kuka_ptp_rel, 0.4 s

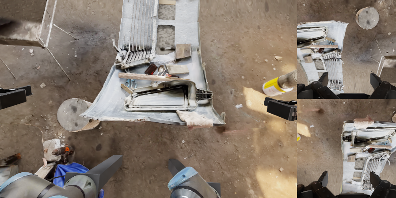R joints 46 -123 110 -96 -72 -44, 388 -354 1317, 44 2 -90, -6 100 0, 87. L joints 71 -126 111 -102 -83 -15, 373 333 1332, 47 -2 -88, 2 100 -1, 88. Camera 286 -15 1715, 21 1 -98, 7 -100 0

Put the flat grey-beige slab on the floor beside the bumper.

R: PTP_REL {A1 5.10, A2 14.54, A3 -8.68, A4 -1.17, A5 -2.48, A6 -7.54}
